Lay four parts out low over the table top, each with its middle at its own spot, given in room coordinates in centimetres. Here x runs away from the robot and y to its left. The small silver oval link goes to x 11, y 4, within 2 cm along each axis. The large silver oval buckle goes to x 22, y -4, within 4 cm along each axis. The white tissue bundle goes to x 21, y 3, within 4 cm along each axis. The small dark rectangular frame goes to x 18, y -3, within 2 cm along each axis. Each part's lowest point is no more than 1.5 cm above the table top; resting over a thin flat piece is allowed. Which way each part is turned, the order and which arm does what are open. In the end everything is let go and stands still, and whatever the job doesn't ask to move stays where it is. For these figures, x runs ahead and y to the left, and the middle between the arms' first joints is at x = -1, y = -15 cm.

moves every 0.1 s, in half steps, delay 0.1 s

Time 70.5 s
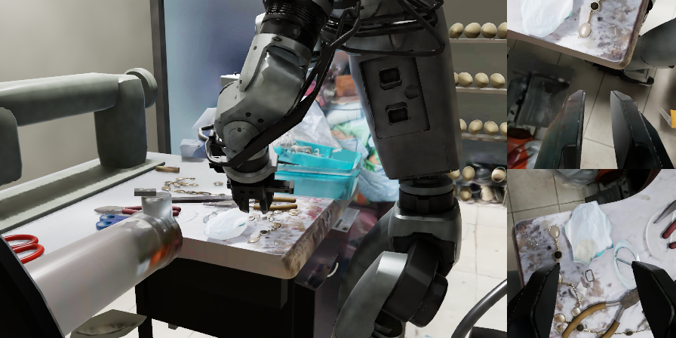C516 R496546436469585457419500558051e526503492 L503555397510581558599499485017e518482380

hold
hold
hold
hold
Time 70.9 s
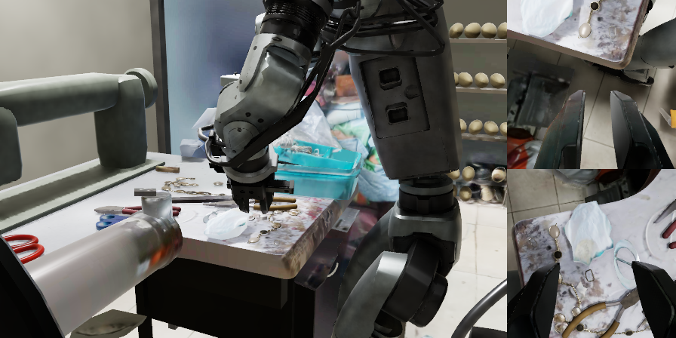C516 R496546436469585457419500558051e526503492 L503555397510581558599499485017e518482380

hold
hold
hold
hold
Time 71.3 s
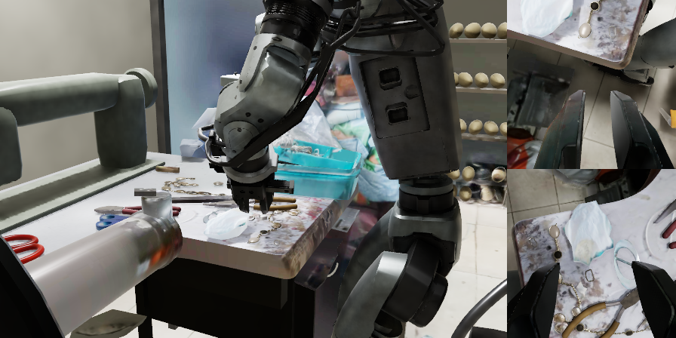C516 R496546436469585457419500558051e526503492 L503555397510581558599499485017e518482380

done
